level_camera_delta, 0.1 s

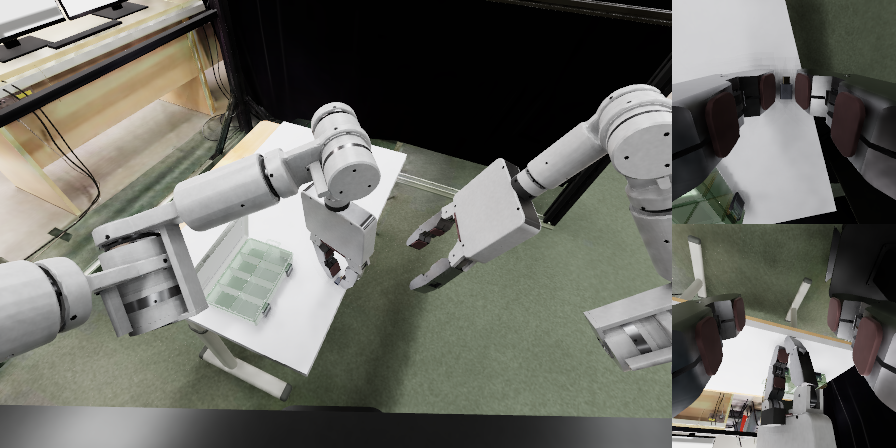R 194 624 397, -42 91 5, -11 1 -99, 101. L 19 706 409, 3 100 4, 75 0 -67, 32. Base. Head 0 50. Camera 717, 1 77 64, 100 -1 0

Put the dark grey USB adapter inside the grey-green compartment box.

R500500500500500500500 L500501499500500500497 B500500500 E500500
